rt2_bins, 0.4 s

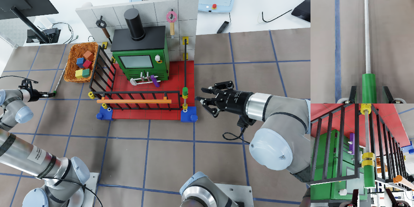R 429 -258 325, 44 75 -50, -87 50 -1, 36. L 572 674 34, 48 -3 -88, -7 -100 0, 36. Camera 160 -198 895, 37 18 -91, 7 -98 -16

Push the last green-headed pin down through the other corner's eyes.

0 128 128 128 128 128 128 149 128 128 127 128 128 128 255
